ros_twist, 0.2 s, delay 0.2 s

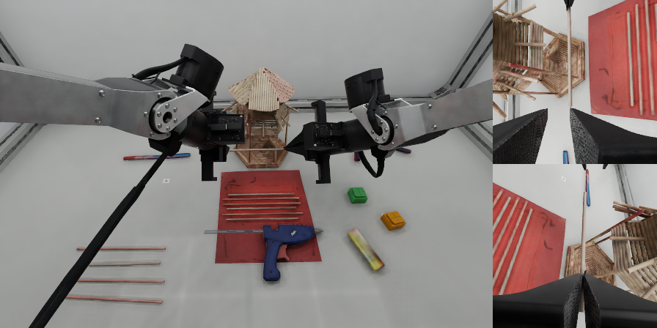R 436 -102 107, 47 64 -61, 79 1 61, 3. L 423 41 140, 61 -28 -74, -77 0 -64, 24. Camera 37 -3 475, 69 0 -72, -1 -100 -1

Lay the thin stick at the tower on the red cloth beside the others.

right_twist: {linear: {x: -0.045, y: 0.011, z: -0.071}, angular: {x: -0.10, y: 0.86, z: -0.04}}
right_gripper: {position: 0.000}
left_twist: {linear: {x: -0.134, y: 0.214, z: -0.021}, angular: {x: 0.02, y: 0.65, z: 0.00}}
left_gripper: {position: 0.024}
